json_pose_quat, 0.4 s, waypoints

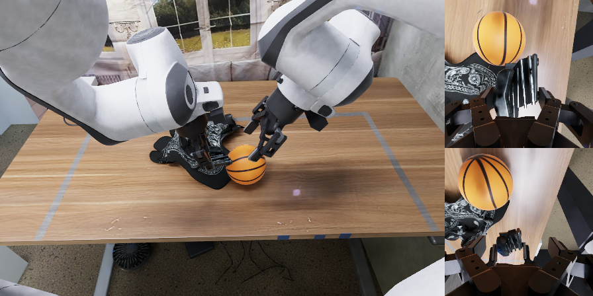R 396 -65 213, -1 54 -84, -100 0 1, 85. L 413 38 165, 5 -25 -97, -100 -9 -3, 60. Camera -65 15 678, 70 -2 -72, -6 -100 -3
{"right": {"position": [0.396, -0.065, 0.213], "rotation": [0.194, -0.677, 0.682, 0.200], "gripper": 0.085}, "left": {"position": [0.413, 0.038, 0.165], "rotation": [0.077, 0.732, -0.669, 0.104], "gripper": 0.060}}

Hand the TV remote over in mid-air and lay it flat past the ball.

{"right": {"position": [0.407, -0.052, 0.203], "rotation": [0.210, -0.674, 0.677, 0.209]}, "left": {"position": [0.410, 0.022, 0.167], "rotation": [0.085, 0.709, -0.694, 0.090], "gripper": 0.020}}
